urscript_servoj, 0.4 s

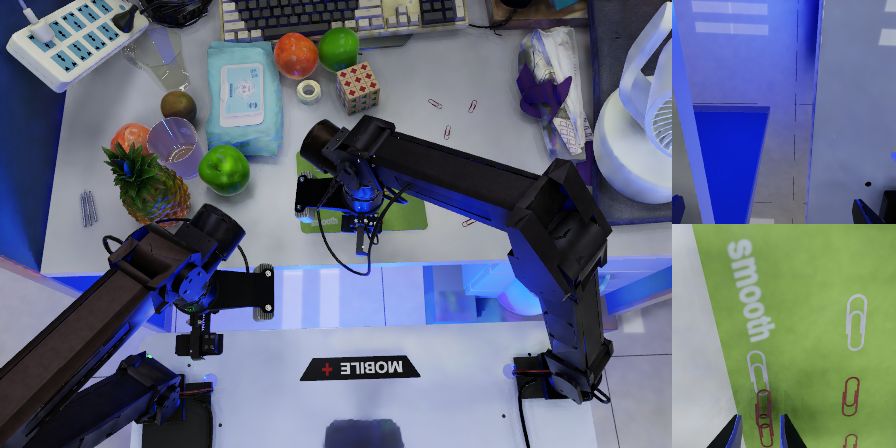R joints 49 118 88 -59 1 -35, 261 -17 26, -1 -2 -100, 99 -13 -1, 20. L joints -36 63 43 -70 -1 56, 125 217 76, 0 1 -100, -100 3 0, 86. Camera -31 36 871, 32 -1 -95, -6 -100 -1
servoj([0.8481, 2.0640, 1.5341, -1.0343, 0.0134, -0.6045]) # right
rq_move(196) # right
servoj([-0.6316, 1.0926, 0.7586, -1.2269, -0.0174, 0.9691]) # left
rq_move(4) # left

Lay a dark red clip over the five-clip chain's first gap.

servoj([0.7798, 1.9316, 1.4074, -1.0362, 0.0135, -0.5847]) # right
rq_move(1) # left
